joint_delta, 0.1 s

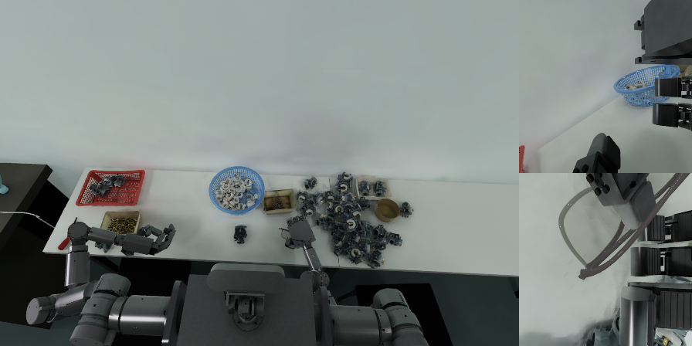R joints -119 116 -119 103 8 -1 115, 442 -189 12, 19 -9 -98, -97 14 -20, 0, tips -62 -89 111, -59 -92 116, -32 -99 104, -6 -90 64. L joints -76 -32 -120 92 -125 -111 -8, 367 429 179, 94 0 -34, -1 -100 -1, 53, tips -58 80 131, -66 139 126, -44 166 129, -11 105 32. Camera -96 -32 1284, 57 3 -82, 4 -100 0

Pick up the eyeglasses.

R488453458581486465540500t500500499i500500500m500500500 L500500500500500500500503t500500500i500500500m500500500r500500500
